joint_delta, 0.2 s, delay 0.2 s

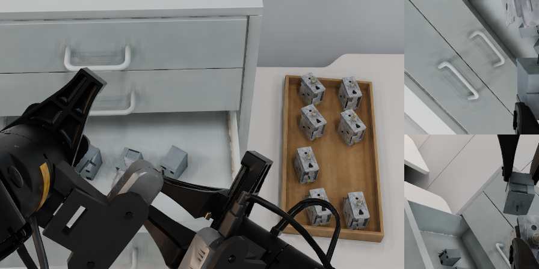R joints 45 96 -35 -7 -55 -40, 287 34 290, 61 79 -1, 59 -44 67, 22. L joints -54 83 -68 38 53 66, 316 114 326, 71 -3 -70, -54 61 -58, 19. Camera -1 -3 765, 60 -1 -80, -1 -100 1

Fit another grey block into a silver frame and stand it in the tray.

R500500500500500500478 L490527475486521554481
